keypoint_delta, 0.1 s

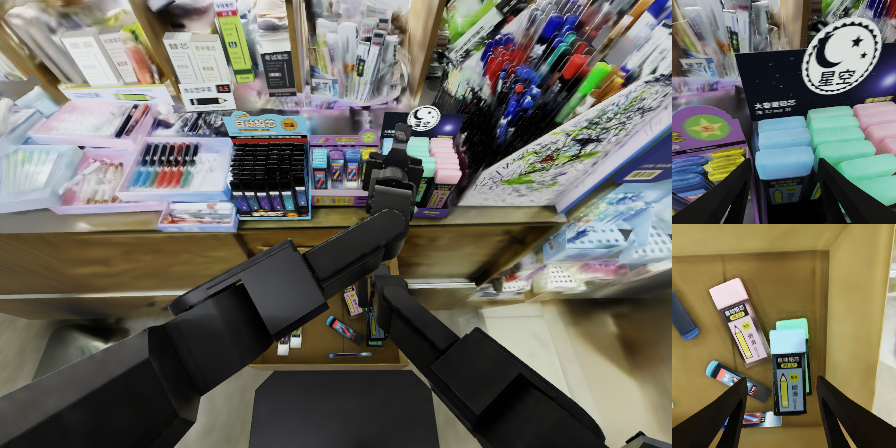R 101 750 227, -1 97 23, 100 2 -2, 53. L 117 461 424, 18 35 92, 98 1 -20, 51. Base. Camera 882, 0 86 50, 100 0 0

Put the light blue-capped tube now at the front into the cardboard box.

R504491498505501500496501499 L500500500492500502509500498
